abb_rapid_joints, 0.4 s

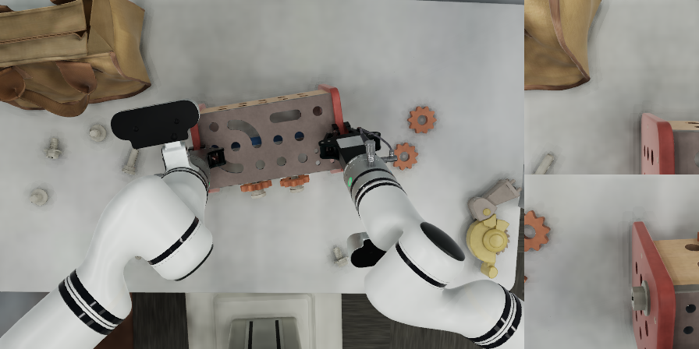R joints 67 87 -131 -75 -121 -74 49, 470 -121 168, 36 6 -93, -16 99 0, 13. L joints -89 -88 157 51 -96 -70 -61, 435 108 166, 14 6 -99, 16 -99 -4, 13. Camera 489 4 858, -13 0 -99, 0 -100 0
T_ROB_R: MoveAbsJ [67.4,87.0,-131.0,-75.0,-120.9,-74.4,49.1], vmax, fine, tool0;
T_ROB_R: g_MoveTo 13.0;
T_ROB_L: MoveAbsJ [-89.0,-88.3,156.7,51.1,-95.7,-69.6,-60.5], vmax, fine, tool0;
T_ROB_L: g_MoveTo 13.1;

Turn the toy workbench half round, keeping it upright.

T_ROB_R: MoveAbsJ [66.1,84.5,-129.8,-73.1,-115.2,-69.9,30.7], vmax, fine, tool0;
T_ROB_R: g_MoveTo 0.0;
T_ROB_L: MoveAbsJ [-90.7,-84.4,158.9,67.6,-93.8,-70.1,-88.1], vmax, fine, tool0;
T_ROB_L: g_MoveTo 0.0;
